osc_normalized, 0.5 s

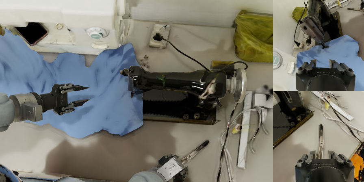R 209 -306 34, 38 -40 -84, -73 -68 0, 38. L 381 17 131, 43 -67 -61, -84 -6 -54, 38. Camera 45 -173 1190, 32 3 -95, 9 -100 0

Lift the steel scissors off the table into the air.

[0.000, -0.002, -0.008, 0.001, 0.001, -0.002, 0.28, 0.001, 0.007, 0.000, 0.000, 0.007, -0.008, 0.26]
